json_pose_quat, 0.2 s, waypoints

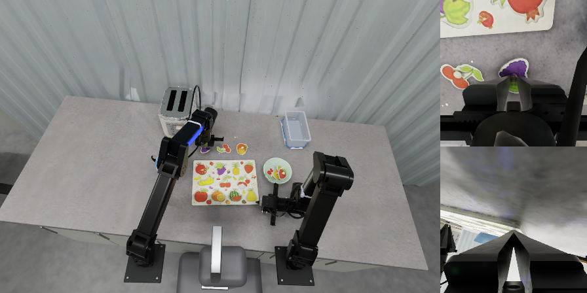R 233 -165 19, 26 76 -59, -96 13 -26, 0. L 504 79 27, 8 -1 -100, 4 100 0, 11. Camera -104 19 1037, 52 -1 -86, 2 -100 2
{"right": {"position": [0.233, -0.165, 0.019], "rotation": [0.405, -0.629, 0.633, 0.198], "gripper": 0.000}, "left": {"position": [0.504, 0.079, 0.027], "rotation": [0.039, 0.018, 0.999, -0.003], "gripper": 0.011}}

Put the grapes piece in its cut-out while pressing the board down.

{"right": {"position": [0.233, -0.172, 0.009], "rotation": [0.397, -0.637, 0.634, 0.185]}, "left": {"position": [0.482, 0.059, 0.053], "rotation": [0.052, -0.016, 0.999, -0.002], "gripper": 0.000}}
